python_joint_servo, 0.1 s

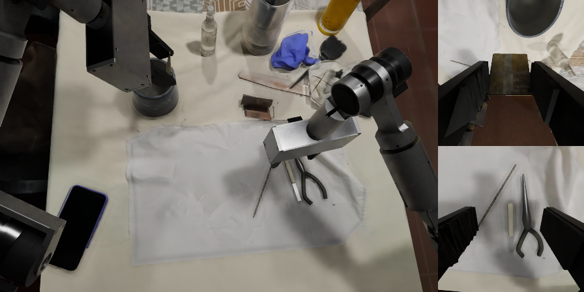R joints 154 -90 -93 -59 21 116 22, 447 -160 61, 0 0 -100, 17 -99 1, 70. L joints 0 99 -98 -37 -28 101 -131, 572 85 219, 4 -43 -90, 100 4 3, 44. Camera 265 49 770, 28 -8 -96, -7 -100 6
right.servo_j([2.696, -1.574, -1.630, -1.034, 0.359, 2.019, 0.380])
right.gripper.move(0.070)
left.servo_j([0.007, 1.724, -1.713, -0.642, -0.493, 1.767, -2.283])
left.gripper.move(0.044)

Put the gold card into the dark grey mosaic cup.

left.servo_j([0.003, 1.736, -1.518, -0.566, -0.479, 1.693, -2.332])
left.gripper.move(0.043)
